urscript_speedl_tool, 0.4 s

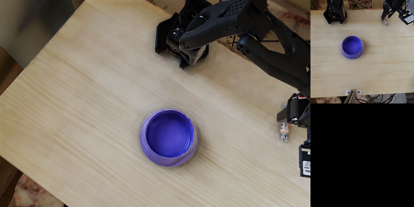R 236 563 134, 2 100 0, 99 -2 -16, 29. Camera 593, 0 96 28, 100 0 0

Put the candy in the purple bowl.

speedl(in_tool([0.002, -0.001, 0.016, 0.02, 0.01, 0.00]), a=5)
rq_move(255)
